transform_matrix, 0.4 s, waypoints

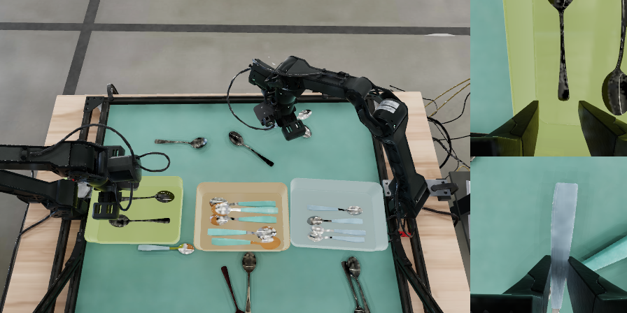R 260 -136 60, 0 -1 -100, 93 37 -1, 11. L 36 319 101, 12 -2 -99, -99 0 -12, 30. Camera -290 -16 1016, 42 2 -91, 0 -100 -2
right matrix: -0.365 0.931 -0.003 0.260 0.931 0.365 -0.011 -0.136 -0.009 -0.006 -1.000 0.060; gripper: 0.011
left matrix: -0.003 -0.992 0.125 0.036 -1.000 0.001 -0.016 0.319 0.015 -0.125 -0.992 0.101; gripper: 0.030

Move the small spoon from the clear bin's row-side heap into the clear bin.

right matrix: -0.165 0.985 0.050 0.121 0.986 0.167 -0.029 -0.165 -0.037 0.045 -0.998 0.092; gripper: 0.000
left matrix: -0.003 -0.992 0.123 0.036 -1.000 0.001 -0.017 0.319 0.017 -0.123 -0.992 0.101
